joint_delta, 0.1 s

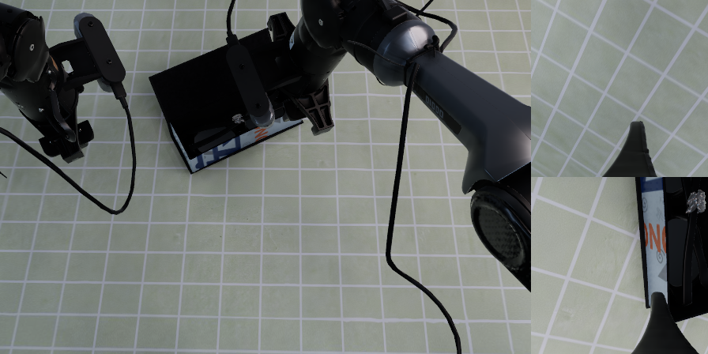R joints 33 123 -107 7 58 -85, 419 1 79, 21 23 -95, 87 40 29, 43. L joints -10 95 -69 9 54 46, 365 258 100, 25 8 -97, -84 -48 -25, 61. Camera -23 -7 707, 46 4 -89, 4 -100 -2

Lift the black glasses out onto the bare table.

R561555403445550551494 L517493503486496511499
